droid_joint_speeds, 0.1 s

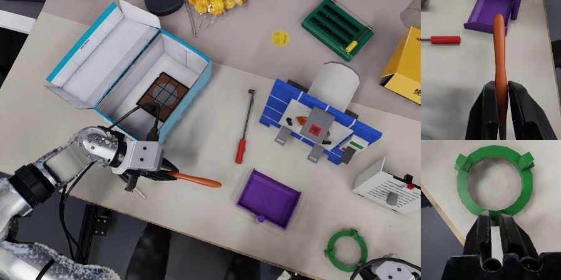R joints 25 -92 -10 1 46 4 59, 218 -285 37, 31 49 -81, 85 -53 1, 9. L joints -35 95 -40 -15 -60 6 -58, 237 133 93, 13 -78 -61, -99 -16 0, 12. Camera 140 12 807, 25 11 -96, 39 -92 0

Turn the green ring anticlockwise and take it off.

[-0.22, 0.07, 0.26, 0.06, -0.08, -0.04, 0.01, 1.00, 0.00, 0.00, 0.00, 0.00, 0.00, 0.00, 0.00, 1.00]
